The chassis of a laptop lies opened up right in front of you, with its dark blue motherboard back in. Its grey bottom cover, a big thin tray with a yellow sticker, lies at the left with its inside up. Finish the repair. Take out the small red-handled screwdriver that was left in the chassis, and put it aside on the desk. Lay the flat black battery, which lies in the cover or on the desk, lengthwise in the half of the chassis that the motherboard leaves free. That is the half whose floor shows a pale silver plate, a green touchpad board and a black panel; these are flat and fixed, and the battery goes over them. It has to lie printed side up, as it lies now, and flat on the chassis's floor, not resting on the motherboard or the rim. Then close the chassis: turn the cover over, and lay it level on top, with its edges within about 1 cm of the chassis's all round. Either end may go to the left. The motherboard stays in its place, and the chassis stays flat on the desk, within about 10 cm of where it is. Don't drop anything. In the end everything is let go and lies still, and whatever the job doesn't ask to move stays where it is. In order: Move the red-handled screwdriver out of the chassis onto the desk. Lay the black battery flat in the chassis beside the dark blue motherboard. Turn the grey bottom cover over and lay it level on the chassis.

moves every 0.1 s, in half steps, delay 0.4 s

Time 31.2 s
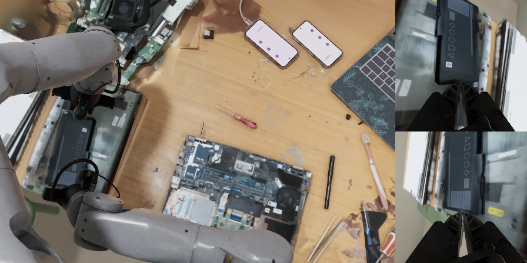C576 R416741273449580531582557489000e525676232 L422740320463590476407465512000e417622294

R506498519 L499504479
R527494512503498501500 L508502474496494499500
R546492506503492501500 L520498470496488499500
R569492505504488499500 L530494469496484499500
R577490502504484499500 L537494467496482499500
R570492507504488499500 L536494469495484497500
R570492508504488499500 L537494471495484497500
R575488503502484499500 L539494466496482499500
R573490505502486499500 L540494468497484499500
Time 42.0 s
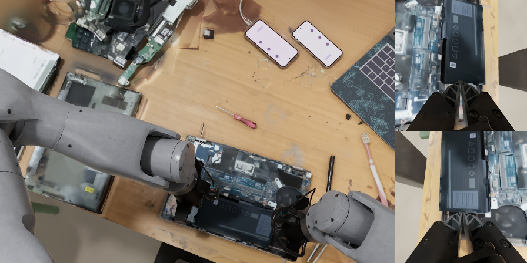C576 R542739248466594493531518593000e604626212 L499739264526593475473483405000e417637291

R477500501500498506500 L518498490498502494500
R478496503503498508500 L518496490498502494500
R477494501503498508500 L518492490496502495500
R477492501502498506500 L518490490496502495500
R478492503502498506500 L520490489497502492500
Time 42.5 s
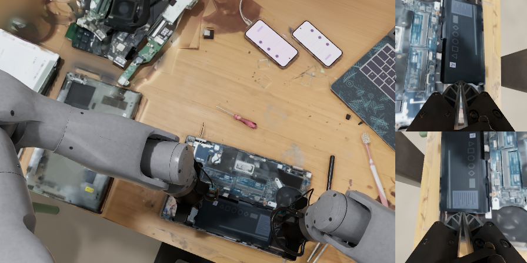C576 R542742249466594493530518594000e604628213 L499741263527593476474483405000e417638291

R478492503502498506500 L520490489497502492500
R477492501502498506500 L520490489498500494500
R477492501502498506500 L520490491498500494500
R477492501500498506500 L520488489497502492500e508494506
R477492501500498506500 L520488489497502492500
R477492501502498506500 L520488491498502494500
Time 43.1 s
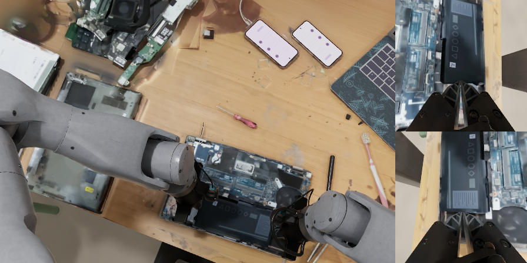C576 R542742249466594493530518594000e604628213 L498742263527593476474483405000e418638291

R480492502502498506500 L520488491498502494500
R479492501502498506500 L520488491497502492500
R477492501500498506500 L520488491497502492500
R477492501500498506500 L520488491497502492500
R477492501502498506500 L520488491497502492500
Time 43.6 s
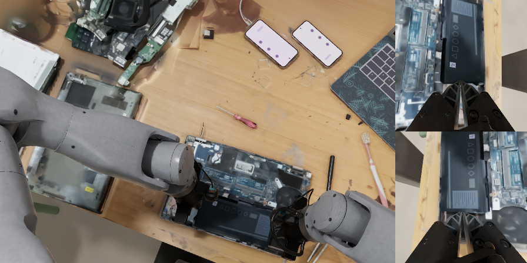C576 R542742249466594493530518594000e604628213 L498742263527593476475482405000e418637292

R478492503502498506500 L518488492498502494500
R477490501502498506500 L520490491498502494500
R485494499 L514492498499500496500
R490498495501500502500 L507494502499498498500
R497498492 L500494506
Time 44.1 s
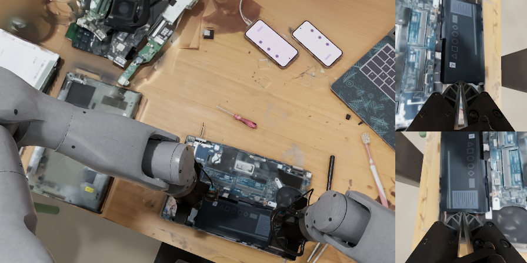C576 R542742249466594493530518594000e604628213 L498742263527593475474482405000e418637292

R508498491 L490496509502498499500
R514488491499498504500 L485486507501502496500
R517478494501498504500 L481478506498504494500
R515454499 L484454508
R512434498 L488436508
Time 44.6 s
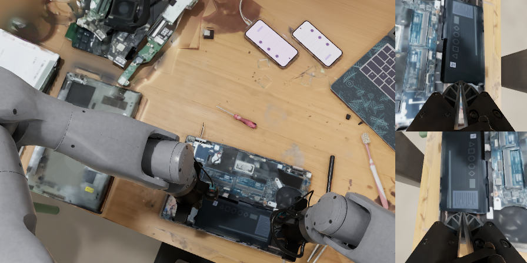C576 R542742248465594493530518594000e604627212 L498741263527593475475482405000e418636291

R508454504 L496456506
R504484505 L500486506
hold
hold
hold
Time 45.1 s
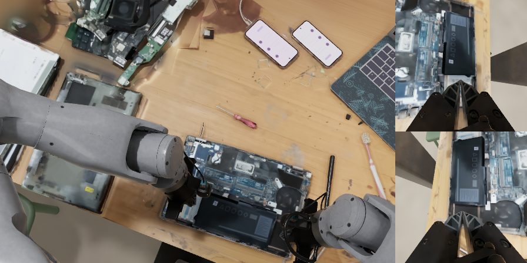C576 R545733246463593493528518594000e606623206 L495732264529592474472482406000e411631290

L481500519499490503517
L463502535499482504517
L451504550501476508512
L447504551501472508500
L452504547500476506500
L452504547500476506500
L450502552501474508500
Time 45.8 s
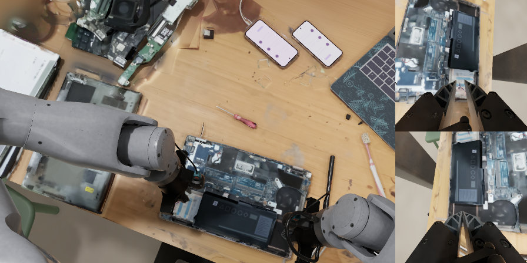C576 R545732247463593494528518594000e606622204 L490731269529593476481481404016e406629287

L451502550501476508500
L452502552501476508500
L448504553501472508500
L453502549502474506500
L451502550500476506500
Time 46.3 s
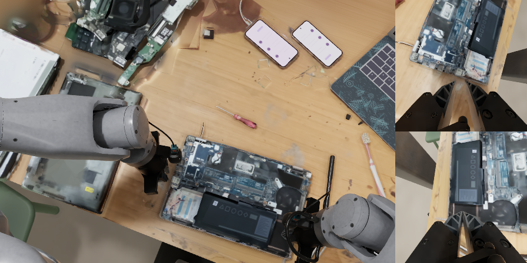C576 R545732247463593494528518594000e606622204 L478731281528594482504480402017e397626281

L448502553501474508500
L451502550501476508500
L452502547500476506500
L448502553501474508500
L449504550501476508500
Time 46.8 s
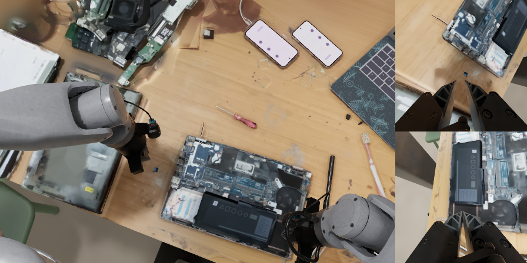C576 R545732247464593494528518594000e606622204 L466732293525596488527481406017e392624276

L453502549502476506500
L447502551501474508500
L449502549501476508500
L452502552503476508500
L448502553501474508500
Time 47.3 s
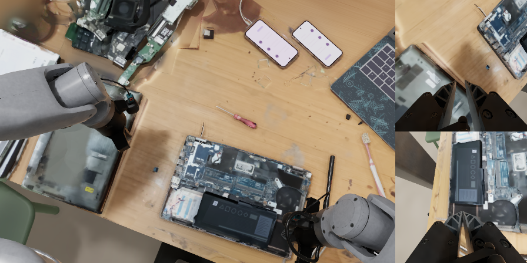C576 R545732247464593494528518594000e606622204 L453733305521598492548483414017e390623273

L451504548501476508500
L451504548501476508500
L448504547498476507500
L452504545500476506500e511492515
L452504545501478508500e514492518
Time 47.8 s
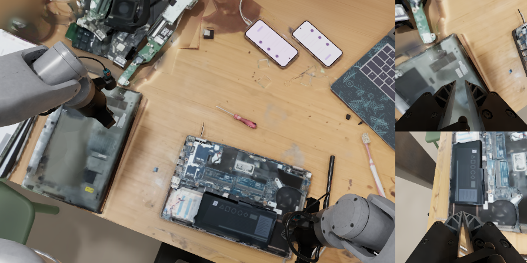C576 R545732247464593494528518594000e606622204 L441733317515599496567487427017e389623273

L448502553501478510500
L446502554501476508500
L449506549501478508500
L455508542500480506500
L463508535500482506500
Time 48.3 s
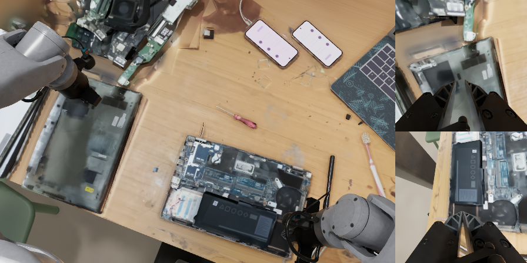C576 R545732247464593494528518594000e606622204 L428734329510600499582491444017e392623276

L469508527499486504500
L480506517499492503500
L483506512499492504500e518494517
L485508511499490504500e518492517
L482504516499492504500
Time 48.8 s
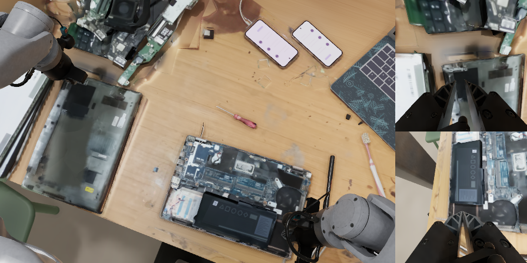C576 R545732247464593494528518594000e606622204 L417735340504600500592496460017e396624280

L486502515501494502500
L488504508501494504500
L487506506499494503500
L490506508499494503500e518498515
L490506508e517494513
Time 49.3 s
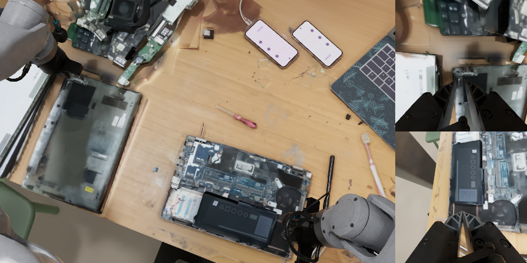C576 R545732247464593494528518594000e606622204 L413736344502600500595498467017e400624284

L494500506
L499498503
L501500502
hold
hold
